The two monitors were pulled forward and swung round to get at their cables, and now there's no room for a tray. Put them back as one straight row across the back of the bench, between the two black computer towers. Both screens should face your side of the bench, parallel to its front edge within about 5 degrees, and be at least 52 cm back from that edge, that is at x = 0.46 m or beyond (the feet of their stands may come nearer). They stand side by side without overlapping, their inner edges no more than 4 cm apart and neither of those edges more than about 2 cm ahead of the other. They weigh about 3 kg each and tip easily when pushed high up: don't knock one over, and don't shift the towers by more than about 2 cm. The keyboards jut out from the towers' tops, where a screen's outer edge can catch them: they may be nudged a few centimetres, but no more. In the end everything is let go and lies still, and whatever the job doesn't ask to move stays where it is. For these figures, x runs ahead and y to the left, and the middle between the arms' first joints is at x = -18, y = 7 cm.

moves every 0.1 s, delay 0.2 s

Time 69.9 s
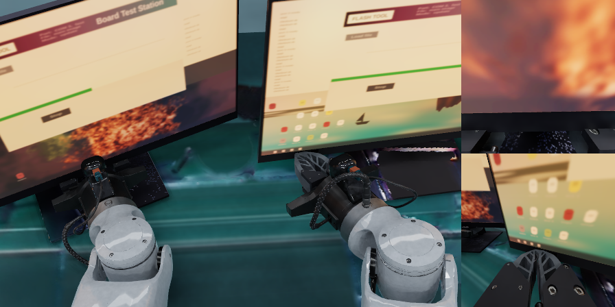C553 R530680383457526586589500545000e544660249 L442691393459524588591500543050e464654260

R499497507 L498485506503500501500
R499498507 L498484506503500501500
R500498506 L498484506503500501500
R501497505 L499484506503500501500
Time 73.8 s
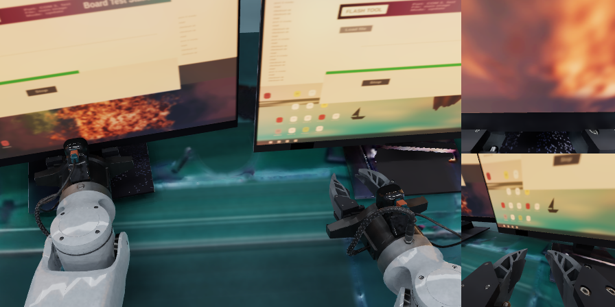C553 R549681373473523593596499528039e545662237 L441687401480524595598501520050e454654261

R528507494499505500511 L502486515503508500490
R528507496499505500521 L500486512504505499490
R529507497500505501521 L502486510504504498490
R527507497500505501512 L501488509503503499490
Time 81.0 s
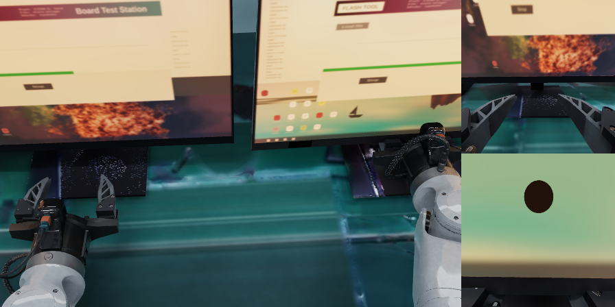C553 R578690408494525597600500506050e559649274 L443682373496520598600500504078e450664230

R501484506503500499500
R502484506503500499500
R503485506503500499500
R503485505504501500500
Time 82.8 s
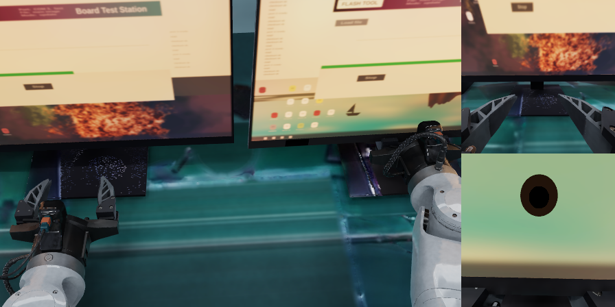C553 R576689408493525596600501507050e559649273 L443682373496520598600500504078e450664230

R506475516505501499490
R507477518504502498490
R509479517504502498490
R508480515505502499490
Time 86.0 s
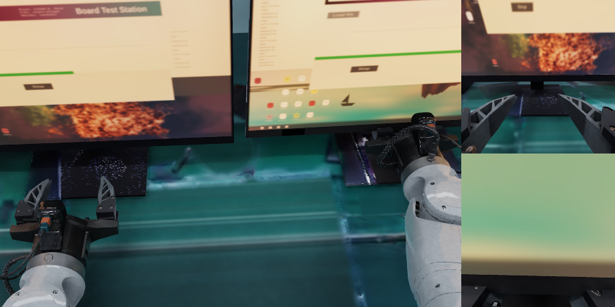C553 R576689414494520598600500506052e562641282 L443682373496520598600500504078e450664230

R500510497498500500509
R499509497498500500505
R498510497
R498510496
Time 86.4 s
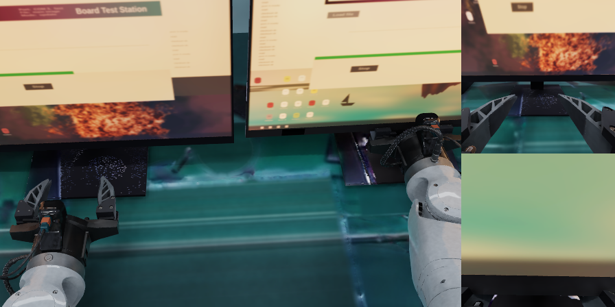C553 R578689415495519598600500505070e563639283 L443682373496520598600500504078e450664230

R498509496
R498510488498500501508
R499511481498500501508
R500511469498500500505
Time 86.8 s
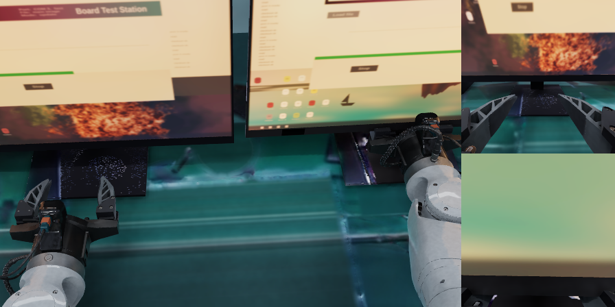C553 R577689414495519598600500505072e563641281 L443682373496520598600500504078e450664230

R500513460
R500514460
R501511460
R501507459
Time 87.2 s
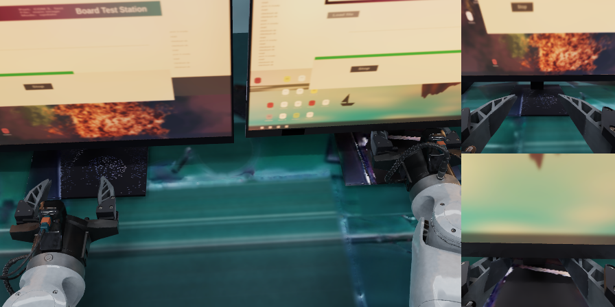C553 R578689403495519598600500505079e557653267 L443682373496520598600500504078e450664230

R501507460
R501509470
R501494469
R501479463
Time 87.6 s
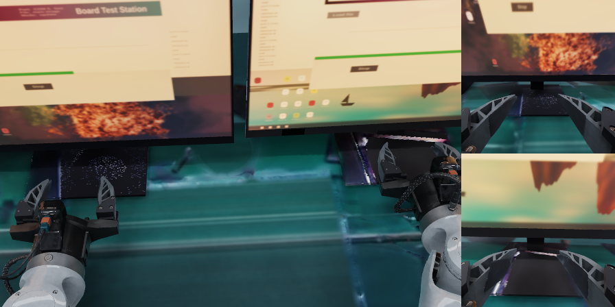C553 R578687391495519598600500505079e553659255 L443682373496520598600500504078e450664230

R501486473
R501503487
R499511494
R500511496
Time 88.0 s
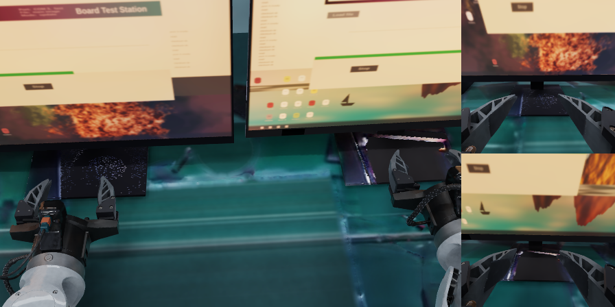C553 R579679382495519598600499505079e551661246 L443682373496520598600500504078e450664230

R500511496
R500508497
R500504498
R500502499
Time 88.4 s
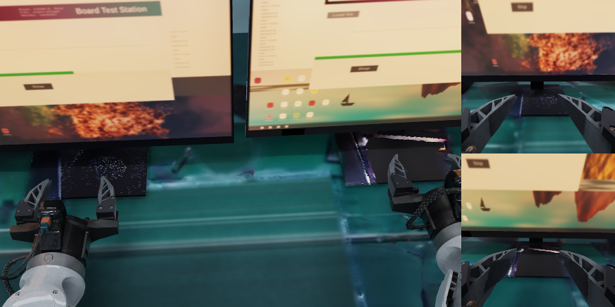C553 R579681381495521598600500505079e551662246 L443682373496520598600500504078e450664230

hold
hold
hold
hold
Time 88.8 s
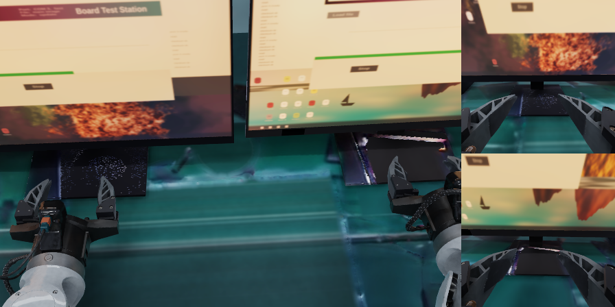C553 R579681381495521598600500505079e551662246 L443682373496520598600500504078e450664230

hold
hold
hold
hold
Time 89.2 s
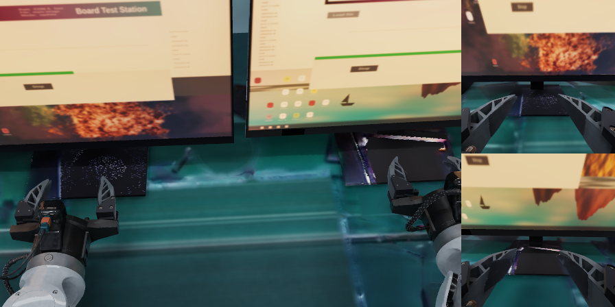C553 R579681381495521598600500505079e551662246 L443682373496520598600500504078e450664230

hold
hold
hold
hold
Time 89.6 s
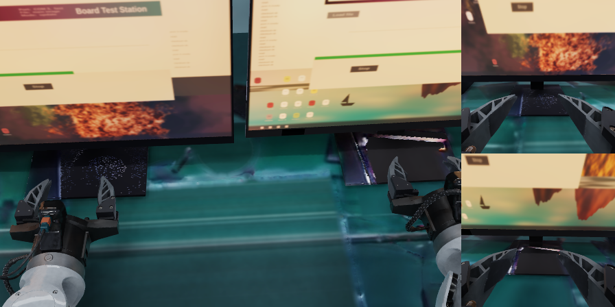C553 R579682381495521598600500505079e551662246 L443682373496520598600500504078e450664230

hold
hold
hold
hold
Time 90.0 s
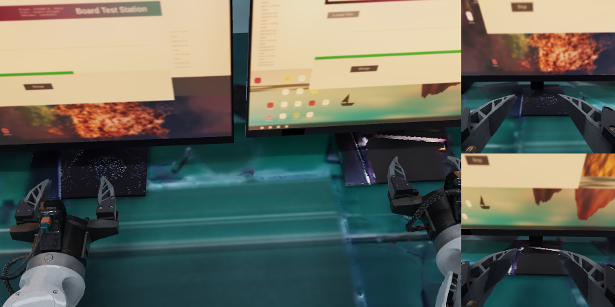C553 R579682381495521598600500505079e551662246 L443682373496520598600500504078e450664230

done
